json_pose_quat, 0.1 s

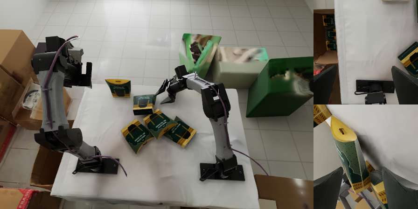R 392 16 43, -6 80 -60, -35 -58 -74, 61. L 278 361 305, 48 2 -88, 1 -100 -1, 87. Camera -197 -6 959, 51 3 -86, 5 -100 -1
{"right": {"position": [0.392, 0.016, 0.043], "rotation": [0.436, -0.881, 0.146, 0.109], "gripper": 0.061}, "left": {"position": [0.278, 0.361, 0.305], "rotation": [0.008, -0.969, -0.004, -0.248], "gripper": 0.087}}

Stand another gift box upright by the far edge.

{"right": {"position": [0.394, 0.023, 0.039], "rotation": [0.441, -0.880, 0.141, 0.109]}}
